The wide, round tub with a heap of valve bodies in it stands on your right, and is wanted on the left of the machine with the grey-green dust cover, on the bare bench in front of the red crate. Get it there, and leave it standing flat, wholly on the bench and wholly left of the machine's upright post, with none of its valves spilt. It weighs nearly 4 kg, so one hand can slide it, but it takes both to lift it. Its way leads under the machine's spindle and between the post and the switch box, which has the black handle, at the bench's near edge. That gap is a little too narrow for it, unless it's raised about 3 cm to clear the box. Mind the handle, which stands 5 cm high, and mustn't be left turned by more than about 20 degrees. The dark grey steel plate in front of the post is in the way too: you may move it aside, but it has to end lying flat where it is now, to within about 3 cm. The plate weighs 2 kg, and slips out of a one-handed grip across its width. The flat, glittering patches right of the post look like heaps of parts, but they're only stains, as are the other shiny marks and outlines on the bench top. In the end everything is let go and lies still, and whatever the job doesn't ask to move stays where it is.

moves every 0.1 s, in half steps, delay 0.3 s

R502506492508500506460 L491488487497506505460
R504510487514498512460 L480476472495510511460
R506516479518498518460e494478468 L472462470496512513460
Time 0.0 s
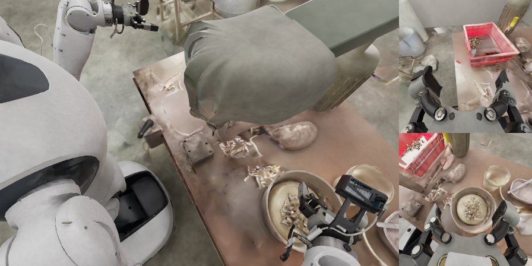C565 R578629270546555570583501444121e488639208 L462628430590528532535496406121e376654351

R507516477521498520460e495472457 L471458468496514516460e435472572
R510524467520500523460 L473454464496516518460e424460585
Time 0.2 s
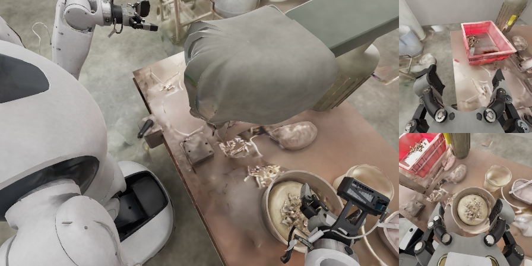C565 R578630269544554572584505445099e488638207 L461628428591531529532495405099e375654353

R510526467523500525471 L471460456495516522472
R511522470524500523487e500476473 L477454453494514521488
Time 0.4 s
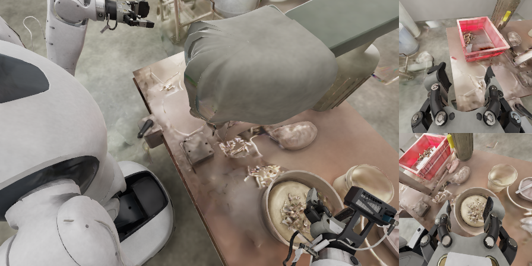C565 R579631267538549578583518448062e487636204 L458622423590537522526493404062e369651361

R512516472525500522500e501468467 L486446453495514520500e447428592
R505520476512500517500 L491462469500510513500e441432569
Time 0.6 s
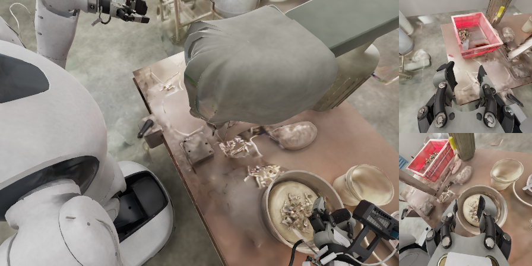C565 R579634264533546583582530451038e487634202 L455619418588545515521492403038e363647369

R506520479512502517500 L494472468500506518500
R505514480519502521500 L496464453491506522500
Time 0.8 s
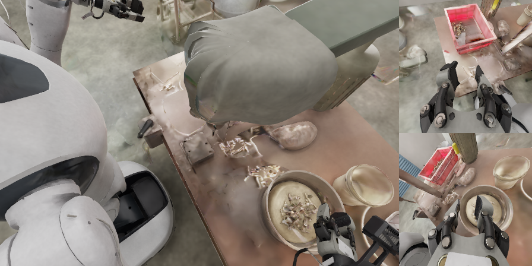C565 R580634262530539587579541455035e487632200 L454613413586551508516489402035e359641377

R508512484516502517500e502476479 L501464462496508516500e464408567
R507510486517504515500e501472476 L503470463497506519500e471400562
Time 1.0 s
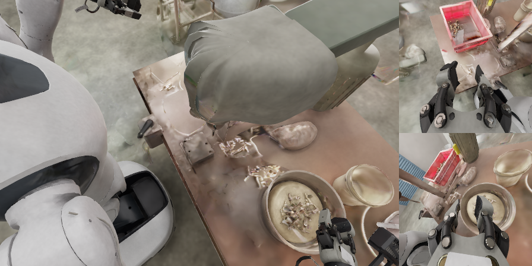C565 R581636260528537589576547456035e488631199 L453611410582556506515488402035e354633385

R506520479516504521500 L505468451490504524500
R504520484513504518500 L505470464496504518500
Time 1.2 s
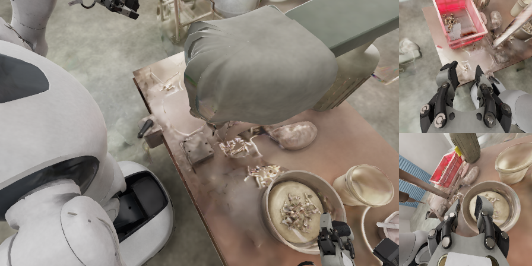C565 R582636259526531591573556460035e488630198 L453606405579561503513487402035e351624392

R506512487514504516500 L505474462496504518500e480380535
R506510487521506521500e505488494 L507470445489504521500e469328527
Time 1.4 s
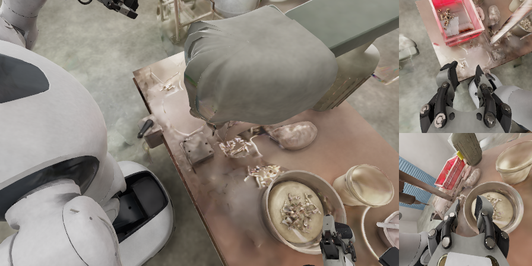C565 R582637257526529592570561462035e488628196 L453604401575566499513484402035e349617397

R507512490515506519500e504482488 L502480465496502518500
R504518487511506519500 L503484468496500518500
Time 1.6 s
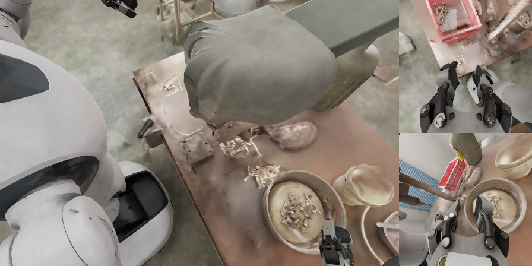C565 R582639255525524594564568465035e489628196 L454600395570571494512481403035e348601402

R505514485518508522500 L507478445487502522500
R505512489514506516500 L501486471495498520500
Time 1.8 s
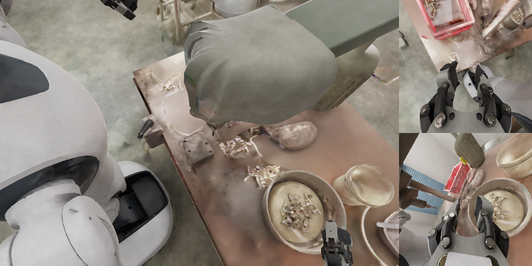C565 R583640255526520595558575469035e489627196 L455598390565576492512480403035e345585404

R506510492513506518500e500494496 L505494469495498520500
R507508490520510523500e498494495 L509488442485500521500
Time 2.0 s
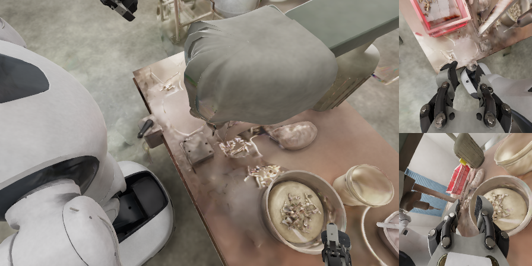C565 R584641253527516595551581472035e489627196 L456595383559579486512474404035e343568401

R504514491510506516500 L506492461492500516500
R504514493511506519500 L507498463492500516500
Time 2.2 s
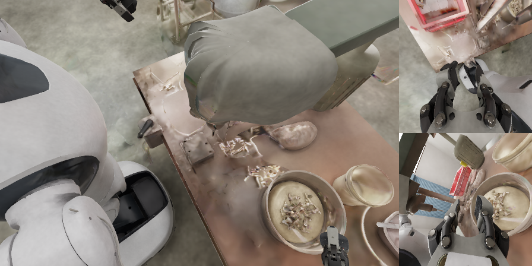C565 R584641253528512595546586476035e489627196 L456594380554583484514472405035e345555397

R506508492519512525500 L508496444483500521500
R507510490521514529500 L509498437481500524500
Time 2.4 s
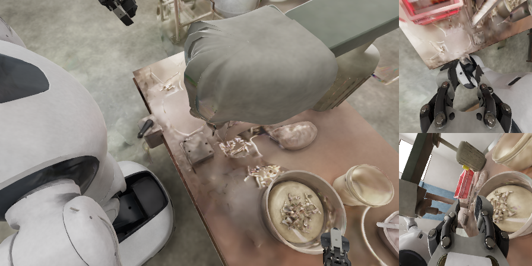C565 R585642251530510595539589478035e489627196 L457593375549585481516470406035e348547395

R506512492521514529500 L510500440483500525500
R507510495520516528500 L511504443482500527500
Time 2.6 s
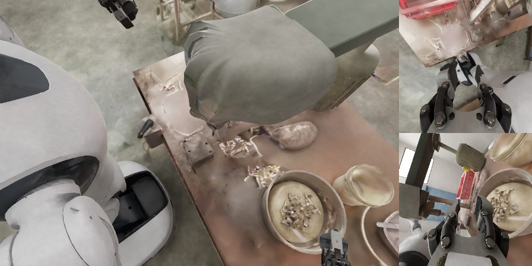C565 R586643250533506594530594483035e488628196 L458593369543587475519465408035e353542393

R506510496517516529500e476508490 L510506445482498527500
R504508497517516529500e474508489 L508512448483498525500
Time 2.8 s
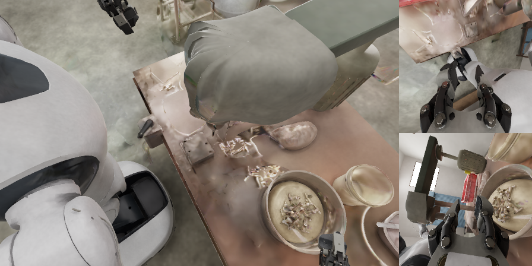C565 R587643249538503593519598489035e486630196 L458592363535589469522460411035e358536392

R504510497515516528500 L507514450483498525500
R504510500515516528500 L506518452482496527500
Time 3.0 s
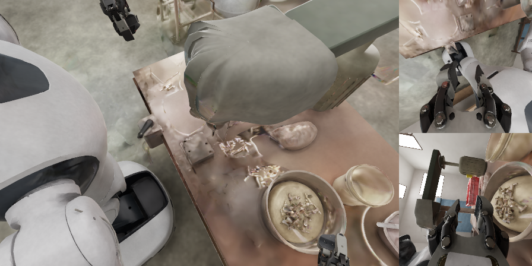C565 R588644249542501591511599494035e484631196 L459593358528589464526457413035e363533391

R506508501515518528500 L509522451481494524500
R505504503515518528500 L509528451483494525500
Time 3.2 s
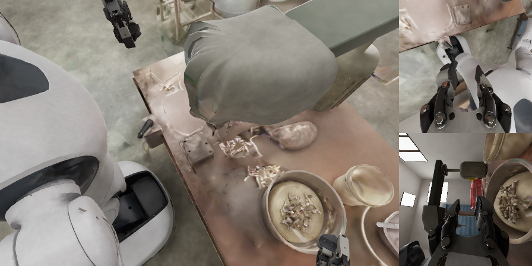C565 R589645249549501587497600501035e481632195 L460594352519589457532454417035e371530390

R504504504514516530500 L507532450483492525500
R505504503514518530500 L507538450484490523500e557506506
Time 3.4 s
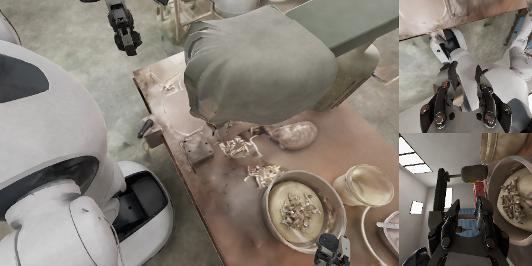C565 R590646249555501584487599507035e478633195 L461596346512587452538451422035e377529389

R507504504513518527500 L507540450486488524500
R506506505513518527500 L506542447487486525500
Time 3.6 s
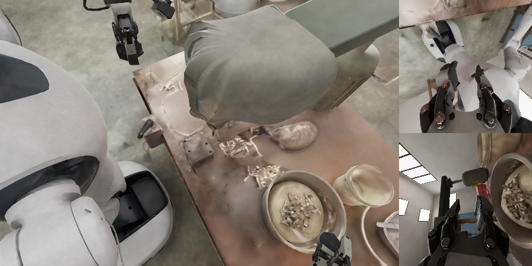C565 R591646249559503581479597512035e476634195 L461598342507585448543450425035e381528389

R509504504512518529500 L508544448489484526500
R509502504512518529500 L505546449492482525500
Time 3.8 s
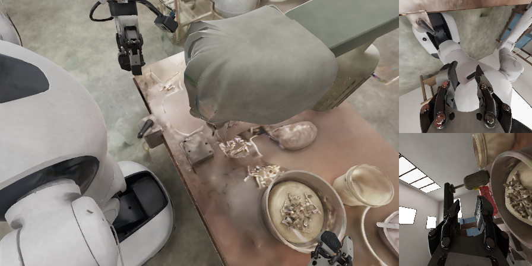C565 R592647249565507576467592520035e473636195 L462603336501581442553450431035e388529389

R511500505512518529500 L505548451495482524500
R512500508512518529500 L501550449497482523500
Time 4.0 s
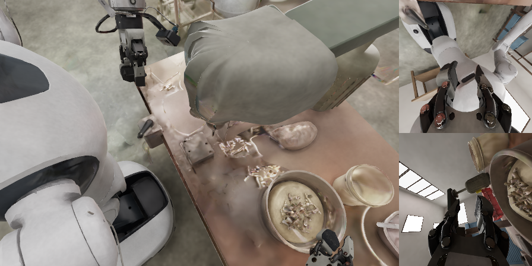C565 R593648249569511571459587526035e472638197 L463607331498579439562453437035e394529389

R513500506512518529500 L501554449497480523500
R513498506513516527500 L500556451498480521500
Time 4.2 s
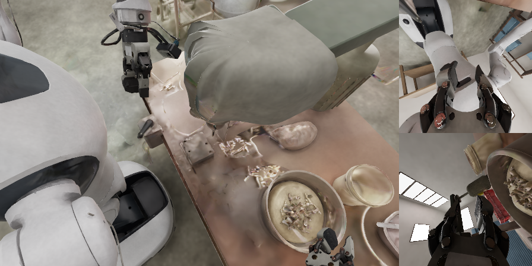C565 R595649249572517567451581533035e471640199 L464612326496577437570457443035e399530388

R515498505512514526500 L499558453499480520500
R511496505508510515500 L498540468498488513500
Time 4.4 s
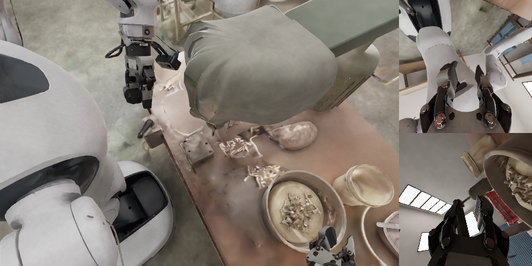C565 R596650249575523562444573540035e471643201 L465617320495576436578462450035e404530386

R512496504506510514500 L497540470498488513500
R510504503509512522500e518496504 L504552462499482515500
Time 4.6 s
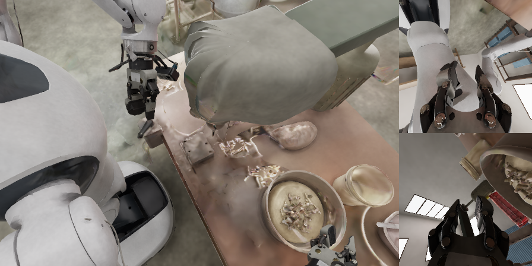C565 R597651250575529559439565545035e472644204 L466623315495576435584467456035e409531385

R512496504509510518500e518488491 L497548465500488513500
R510504503504506520500 L501548467499488511500
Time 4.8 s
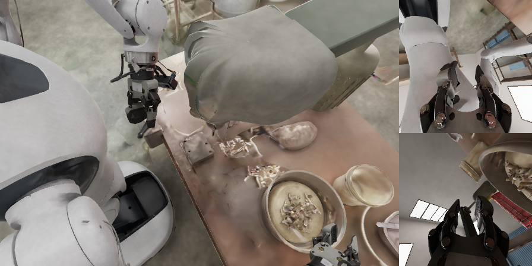C565 R598651250576532557437561549035e473645206 L466626313496575434587470461035e413532383

R513508502506508523500 L506554461497484510500e547528490
R513502502506508519500 L502550465499488511500e542528492
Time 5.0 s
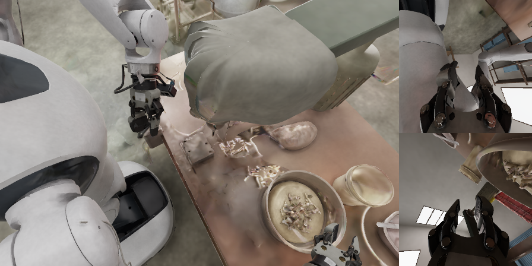C565 R600651250576535555435554554035e475645207 L466631309495575434590474465035e417533381

R513502502506508519500e525480486 L504546462498490508500
R513508500508508524500e530472479 L513550457497488505500
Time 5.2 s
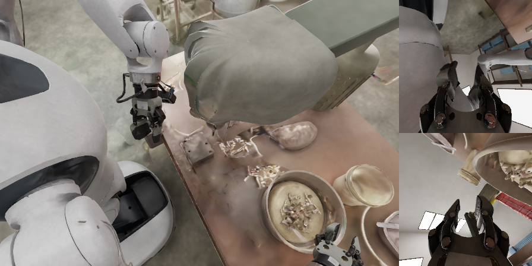C565 R601653250574541553432547557035e477645207 L467637305498574433593477471035e421535380

R510510494503506521500 L507546463499490506500
R513508496505506521500 L511544461500492504500
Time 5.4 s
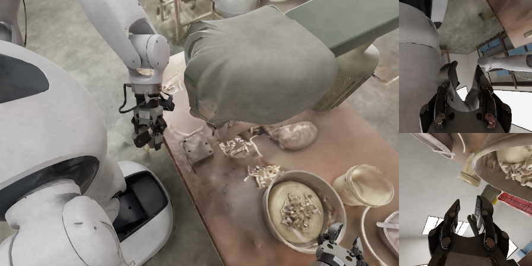C565 R602653250573544553431540561035e479643207 L468641302499574433595479475035e426538379

R515510496507506526500 L518546455500490504500
R514506494505506521500e531474491 L512540459499492506500
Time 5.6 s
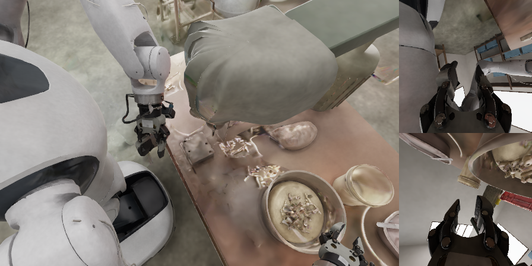C565 R603654249570550552430533563035e482641206 L469646298500574432596481479035e430541377

R515504492505506521500e530472488 L514540458500494504500e536550496
R513514488504506527500 L522542451503492504500e538560495
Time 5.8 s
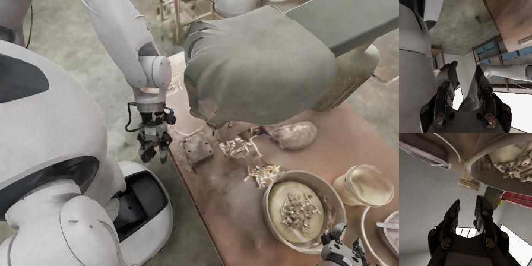C565 R604656249565556552428524565035e485640206 L471651293502574433597483483035e434544374

R513508493506504519500 L515530456500494504500
R514504494507504517500 L513524460500496504500
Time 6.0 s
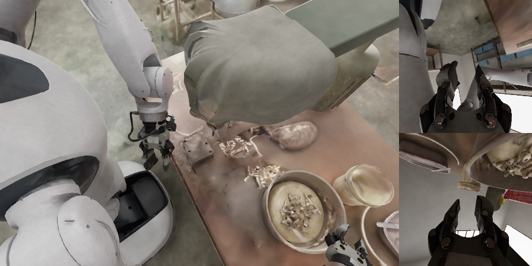C565 R605657249562559552428517567035e489637206 L473655290502575433598484485035e438549373

R510510494506504519500 L519526462501494503500
R513504493505504516500 L516524463501494503500e521558508
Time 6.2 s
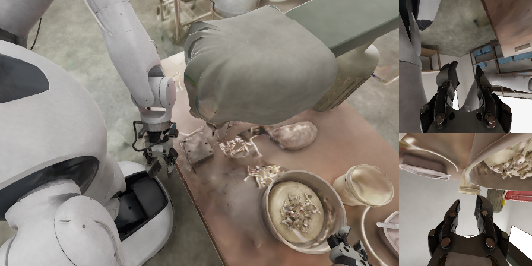C565 R606658248559562552428511568035e491635206 L475658286503575434598485487035e440553372

R509502496504502511500 L510516476e510558525
R506500496503502508500e513482496 L508508475
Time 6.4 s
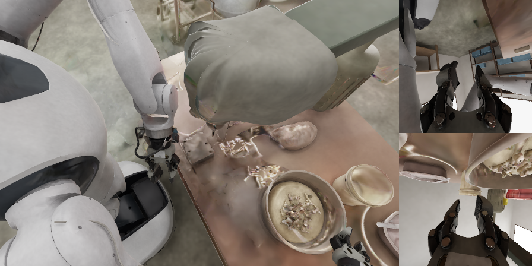C565 R607660247554566553428503570035e494633208 L477661282503575434599487490035e444557370

R504504497503502508500e512484495 L511508479499498502500
R505504494501502507500 L507510481e506536505
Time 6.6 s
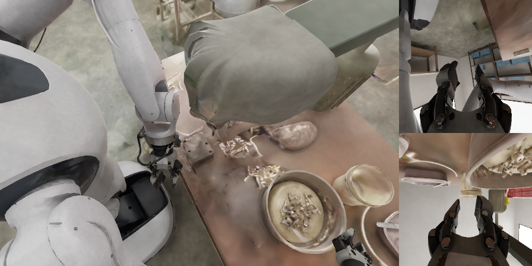C565 R607661247552567553429499570035e496632208 L478663280504576435599488491035e445561370

R504502496501502507500 L505508485500498500500e504540513
R504500497502500505500 L505504485
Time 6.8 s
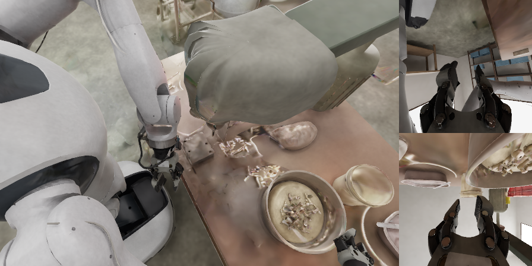C565 R608661247550568554429496571035e497631208 L479664278504576435599488492035e446565372

R505500498503500504500 L506504487500498500500
R504502497502502505500 L506506487
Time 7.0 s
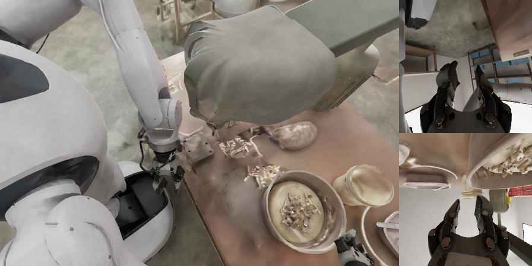C565 R608662246549569554430494571035e498630208 L479665277504576436599488492035e446567372

R503502499502502505500 L505506485499498502500e504524500
L504504491e502524505
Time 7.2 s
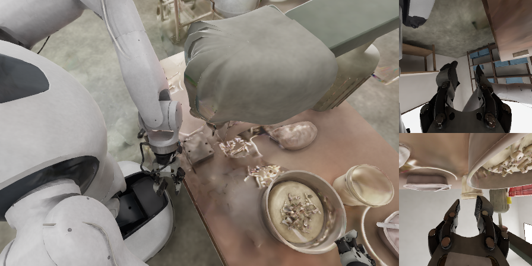C565 R609662246547570554430492571035e500629209 L480666275504576436599488493035e447570372

L501500494
hold
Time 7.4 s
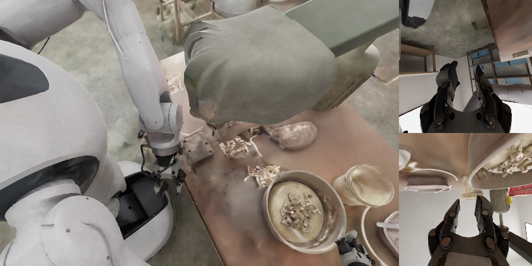C565 R609662246546570554431490572035e500629209 L481667274504577436599489493035e447571371

hold
hold
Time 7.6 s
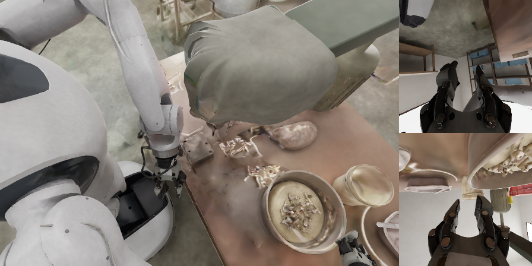C565 R609662246546570554431490572035e501629209 L481667274504576436599489494035e447573372

R498520504
R497540510
